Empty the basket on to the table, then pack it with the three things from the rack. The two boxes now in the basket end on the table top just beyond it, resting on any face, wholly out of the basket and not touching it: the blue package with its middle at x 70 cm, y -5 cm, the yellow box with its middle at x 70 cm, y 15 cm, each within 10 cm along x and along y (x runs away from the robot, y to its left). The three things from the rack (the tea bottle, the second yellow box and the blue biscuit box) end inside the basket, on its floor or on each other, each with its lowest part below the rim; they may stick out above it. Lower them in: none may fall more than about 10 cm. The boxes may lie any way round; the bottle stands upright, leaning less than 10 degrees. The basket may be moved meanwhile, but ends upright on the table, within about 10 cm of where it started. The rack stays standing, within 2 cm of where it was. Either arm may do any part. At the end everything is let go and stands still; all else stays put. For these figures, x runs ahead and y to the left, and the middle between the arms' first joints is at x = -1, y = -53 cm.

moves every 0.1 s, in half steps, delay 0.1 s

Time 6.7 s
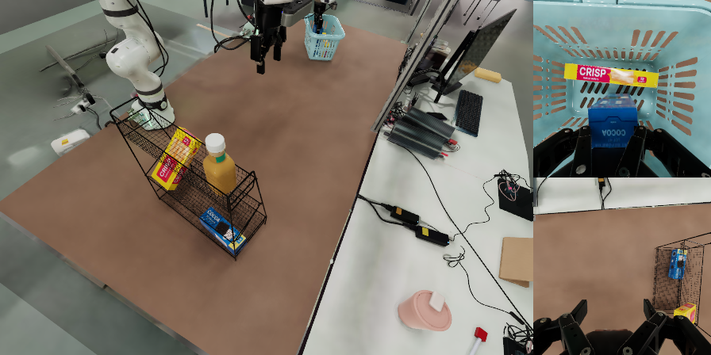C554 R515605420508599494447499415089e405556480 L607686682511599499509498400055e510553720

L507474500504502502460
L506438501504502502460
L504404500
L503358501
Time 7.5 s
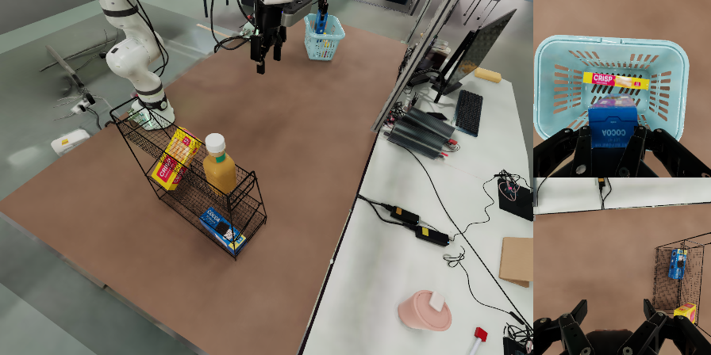C554 R515605420508599494447499415089e405556480 L609661683512599501510500401055e497555725

L492340495499506503490
L494384494500506504490
L494418494501506506490
L496454493501506506490
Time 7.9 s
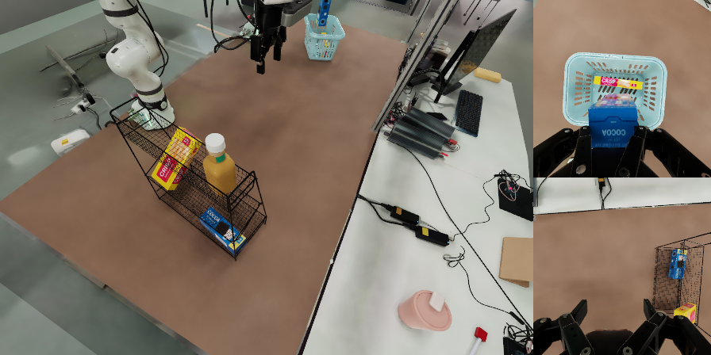C554 R515605420508599494447499415089e405556480 L608637683514599500511499401055e488558728

L496476493503506508490
L496488493503506508490
L496490493501506506490
L499490494501506506490
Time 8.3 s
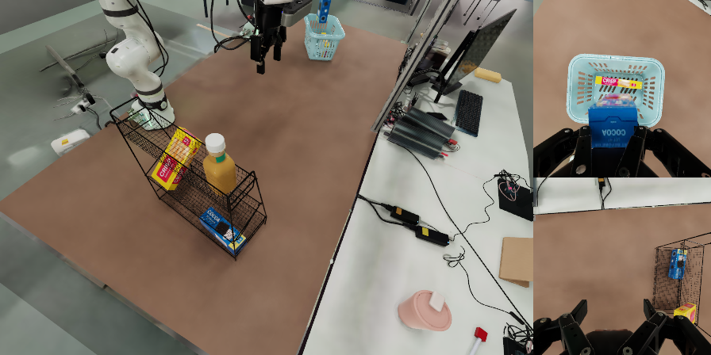C554 R515605420508599494447499415089e405556480 L608636683513599501511499401055e488558728

L499490494501506506490
L499490494501506506490
L499490494501506506490
L499490494501506506490
L500490493501506506490
L503494493500504504490
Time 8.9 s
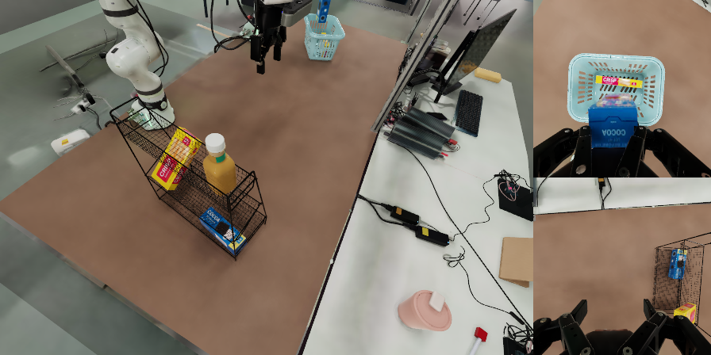C554 R515605420508599494447499415089e405556480 L607635683512599501509500400055e488558728

L504498495
L502502496
hold
hold
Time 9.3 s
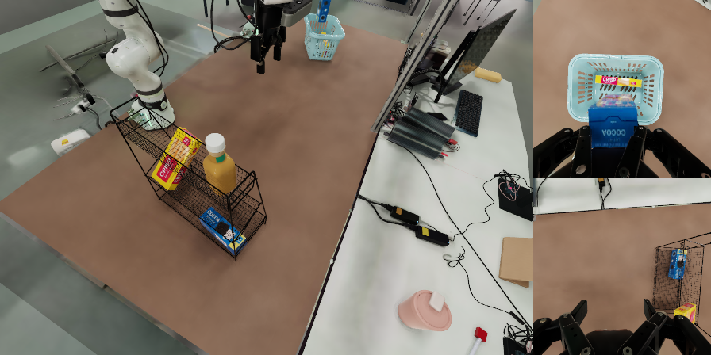C554 R515605420508599494447499415089e405556480 L607635682511599501508500400055e489557728

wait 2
L511500491498502501490
L520500483498504501490
L549500458499510498490
L573502436498514497490
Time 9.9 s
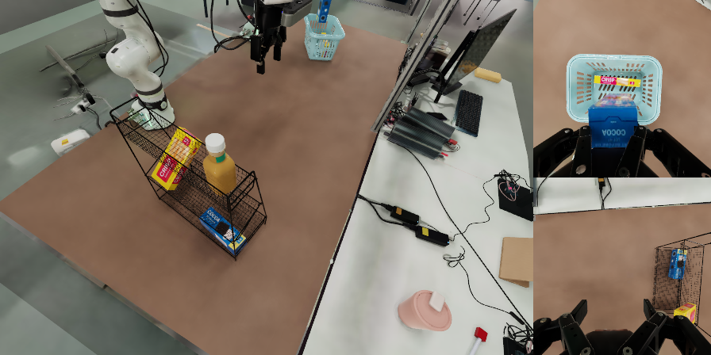C554 R515605420508599494447499415089e405556480 L608634681511599501507500400055e491557727

L608504405497518492490
L631508386496522490490
L646512372496524490490
L655512366496526490490
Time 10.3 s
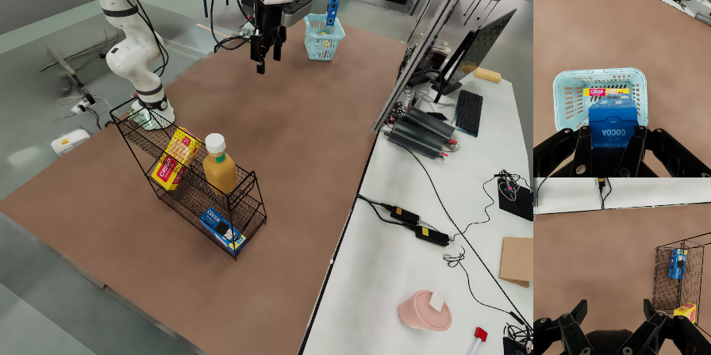C554 R515605420508599494447499415089e405556480 L622634667514599498496498400055e506554721

L657510365498526489490
L659508366498526489490
L660508368498526489490
L661508369500526488490
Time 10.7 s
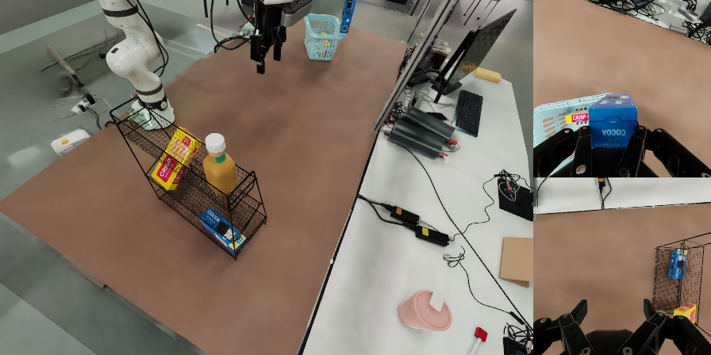C554 R515605420508599494447499415089e405556480 L639635650517598494484497401055e524554713

L651530383501524490490
L639552398502522492490
L607598426505516497490
L581634452507510500490
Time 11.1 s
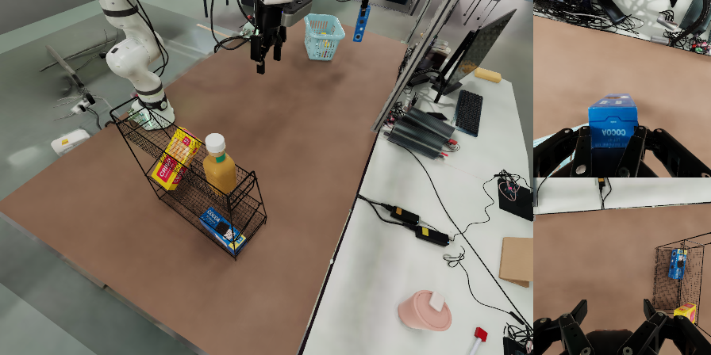C554 R515605420508599494447499415089e405556480 L658642632517598491472496404055e545561702

L555664475508506505490
L538676488509504506490
L527668498509502506490
L523654500508502505490
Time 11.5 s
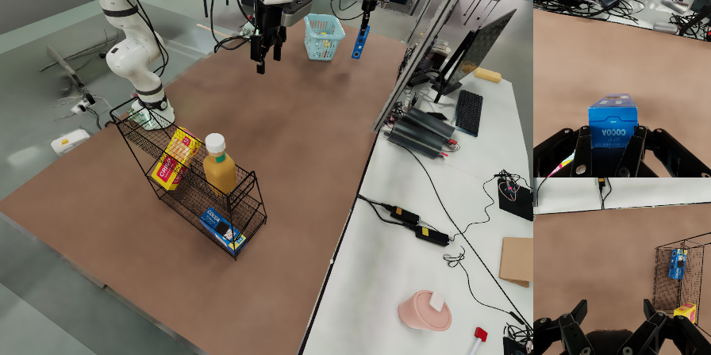C554 R515605420508599494447499415089e405556480 L662668628510599494470498405055e558569696

L522618501
L524586501
L523556502503500493490
L522536505502500492490
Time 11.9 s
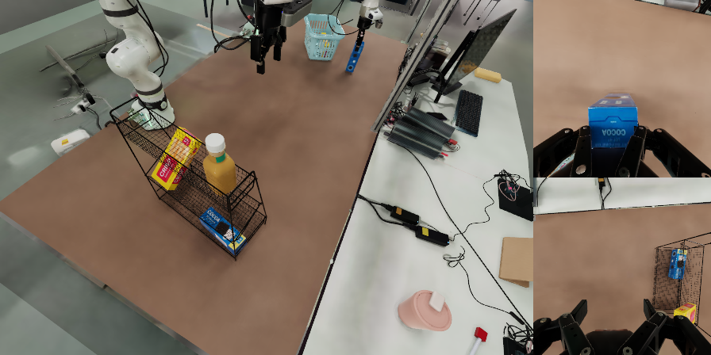C554 R515605420508599494447499415089e405556480 L662684628506600496470498405055e564575692

L520518506502500492490
L518506506502500492490
L516504507502500492490
L516504507502500492490
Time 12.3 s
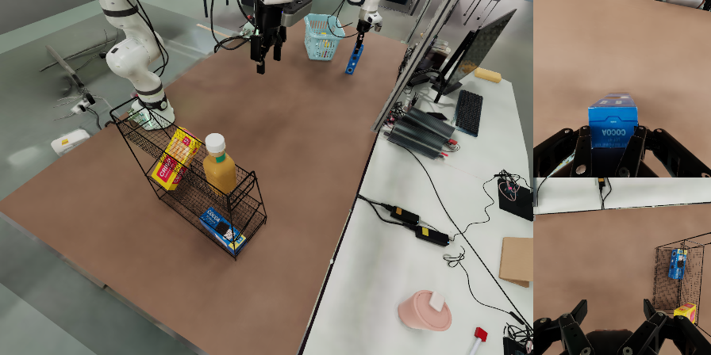C554 R515605420508599494447499415089e405556480 L663687628507600496469498405055e565576692

L516504507502500492490
L516504507500500493490
L516504507500500493490
L511504507
L509504506
L509504506
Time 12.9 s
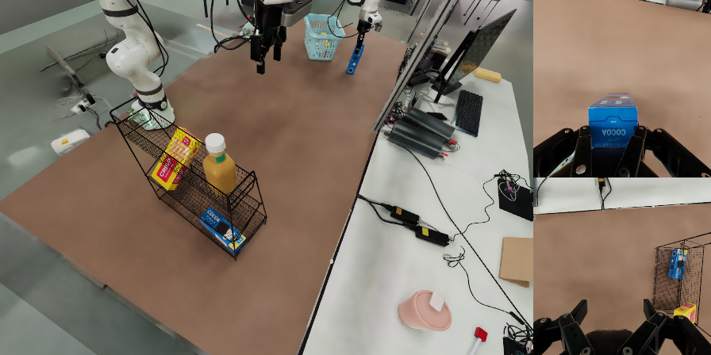C554 R515605420508599494447499415089e405556480 L664687628508600496469498405055e565577692

L509504506
L509504506
L509504506
L509504506
L506504506
L501502506
L499502506
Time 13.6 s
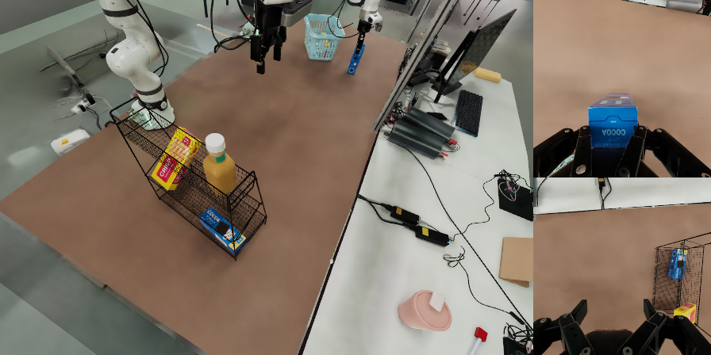C554 R515605420508599494447499415089e405556480 L665687628510599496469499405055e566577692

L496502505
L496502505
L496502505
L496502505502498499528
L496502505500498500528
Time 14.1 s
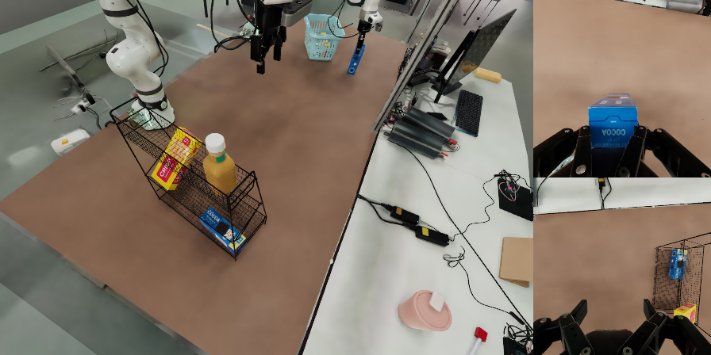C554 R515605420508599494447499415089e405556480 L665687628510599496468499405055e566577692

L495500503500498500528
L493500504501498502521
L492498503501498502511
L492498503
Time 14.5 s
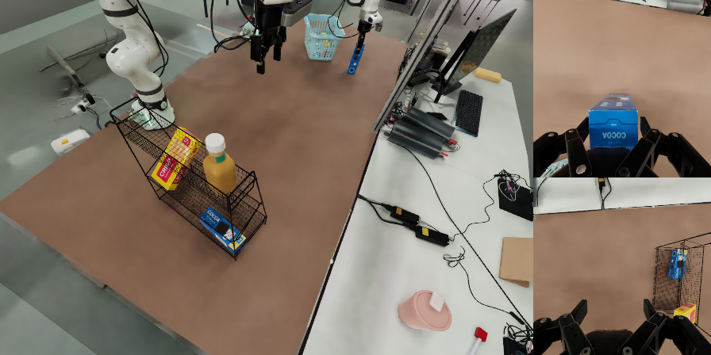C554 R515605420508599494447499415089e405556480 L666687628510599496469500405082e566577692

L492484503
L492470503
L492428503
L489388502
L482350509501494502488
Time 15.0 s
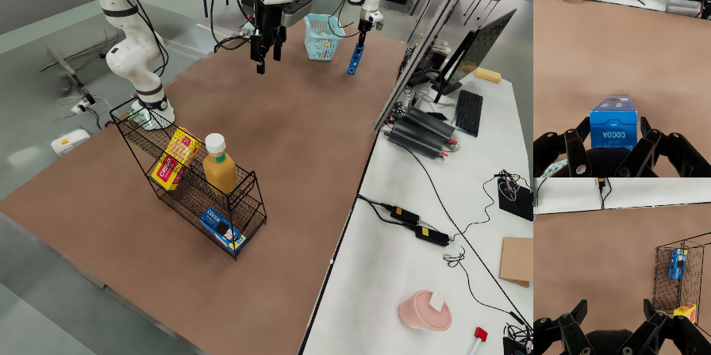C554 R515605420508599494447499415089e405556480 L666684628511599496469500405082e565576692

L472328512500490504488
L451358531498474504490
L434396546494458506500
L416446566490440506500
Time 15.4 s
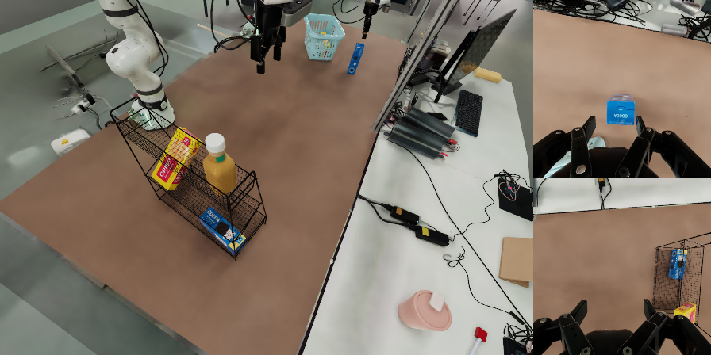C554 R515605420508599494447499415089e405556480 L666663630514599497475500403070e558569696

L399480584488430507500
L389494595485422507500
L387494596483420503500
L385490595482418502500
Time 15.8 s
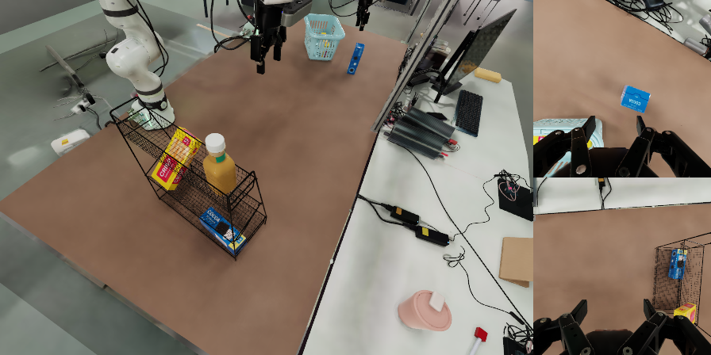C554 R515605420508599494447499415089e405556480 L658659641514599498509496400070e548562701

L384488593483418499500
L384488593483416499500
L385488592483416499500
L389488595482416497500
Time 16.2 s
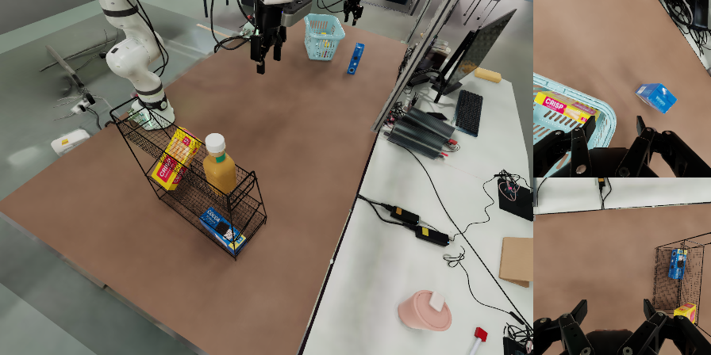C554 R515605420508599494447499415089e405556480 L644658656516599498552490415070e533556710

L392488595482418497500
L395488596483418496500
L396488598483418496500
L396488595485416495500
